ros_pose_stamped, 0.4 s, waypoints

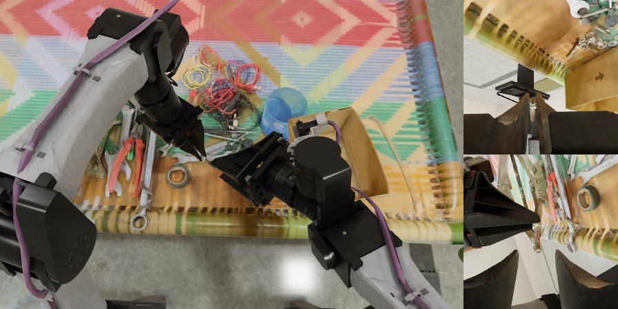R 272 11 174, 57 68 -46, -30 -35 -89, 40. L 307 64 153, -20 -22 -96, 76 -64 -1, 7. Camera 107 -6 703, 34 1 -94, 3 -100 0
right_pose: {position: {x: 0.2725, y: 0.0110, z: 0.1740}, orientation: {x: -0.803, y: 0.294, z: -0.177, w: 0.487}}
right_gripper: {position: 0.0396}
left_pose: {position: {x: 0.3069, y: 0.0639, z: 0.1533}, orientation: {x: 0.896, y: 0.418, z: -0.137, w: 0.056}}
left_gripper: {position: 0.0075}

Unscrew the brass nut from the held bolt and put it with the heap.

right_pose: {position: {x: 0.2949, y: 0.0360, z: 0.1591}, orientation: {x: -0.792, y: 0.294, z: -0.179, w: 0.505}}
right_gripper: {position: 0.0238}
left_gripper: {position: 0.0000}
